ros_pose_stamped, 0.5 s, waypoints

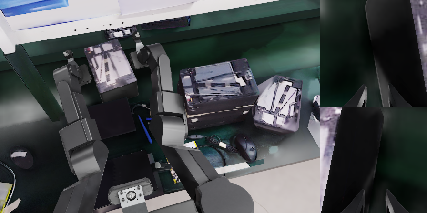R 818 -123 49, 45 40 -80, 28 -91 -29, 23. L 791 83 52, 43 -33 -84, -5 -94 34, 23. Base. Camera 56 -23 992, 48 -14 -87, -27 -96 0
right_pose: {position: {x: 0.8179, y: -0.1235, z: 0.0486}, orientation: {x: -0.944, y: -0.099, z: -0.257, w: 0.183}}
right_gripper: {position: 0.0226}
left_pose: {position: {x: 0.7910, y: 0.0830, z: 0.0521}, orientation: {x: 0.959, y: 0.014, z: 0.222, w: 0.174}}
left_gripper: {position: 0.0229}
base: {forward: 0.0000, left: 0.0000, turn_left: 0.000}

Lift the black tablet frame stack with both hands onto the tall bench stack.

right_pose: {position: {x: 0.8182, y: -0.1152, z: 0.0486}, orientation: {x: -0.943, y: -0.100, z: -0.262, w: 0.181}}
right_gripper: {position: 0.0236}
left_pose: {position: {x: 0.7935, y: 0.0698, z: 0.0501}, orientation: {x: 0.955, y: 0.021, z: 0.226, w: 0.189}}
left_gripper: {position: 0.0243}
base: {forward: 0.0000, left: 0.0000, turn_left: 0.002}
